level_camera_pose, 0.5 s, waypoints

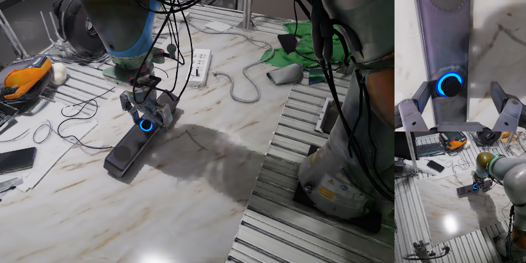R -166 584 549, -1 100 0, 89 1 -46, 87. Camera 654, -4 74 67, 100 5 0
R458646387499600500589501454087

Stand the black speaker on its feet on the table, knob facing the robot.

R468644383499600500589501454087
